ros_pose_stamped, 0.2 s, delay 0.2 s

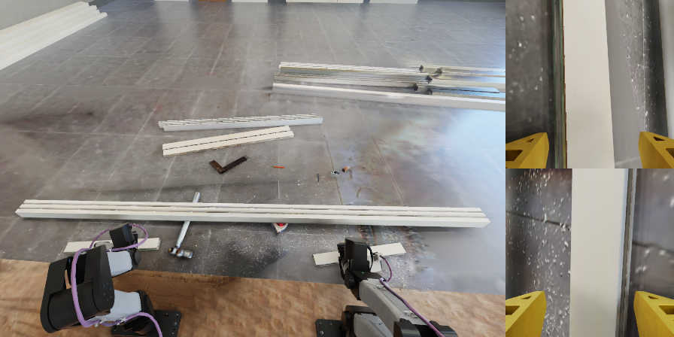R 237 -353 12, 62 -24 -75, -79 -18 -59, 56. L 240 483 13, 48 57 -67, 79 4 61, 56. Camera -123 -26 845, 69 4 -73, 5 -100 0
right_pose: {position: {x: 0.2367, y: -0.3533, z: 0.0116}, orientation: {x: -0.692, y: 0.628, z: -0.332, w: 0.126}}
right_gripper: {position: 0.0557}
left_pose: {position: {x: 0.2400, y: 0.4826, z: 0.0134}, orientation: {x: 0.557, y: 0.723, z: 0.409, w: 0.016}}
left_gripper: {position: 0.0555}

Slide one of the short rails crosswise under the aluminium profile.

right_pose: {position: {x: 0.2323, y: -0.3512, z: 0.0166}, orientation: {x: -0.739, y: 0.617, z: -0.267, w: 0.052}}
right_gripper: {position: 0.0561}
left_pose: {position: {x: 0.2250, y: 0.4804, z: 0.0157}, orientation: {x: 0.607, y: 0.720, z: 0.327, w: -0.080}}
left_gripper: {position: 0.0562}
